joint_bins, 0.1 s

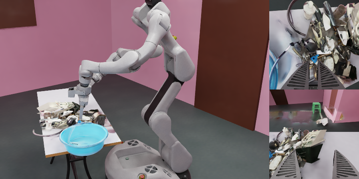R joints -89 0 -1 -137 -1 -46 0, 450 -226 174, 79 0 -62, 0 -100 0, 119. L joints 10 26 51 -73 -101 66 45, 513 59 88, 11 -24 -97, -24 -95 21, 26. Base. Camera 765 1805 903, -32 -88 -34, -94 34 0

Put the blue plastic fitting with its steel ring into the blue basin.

128 128 128 128 128 128 128 253 127 128 130 130 130 127 124 59 128 128 128
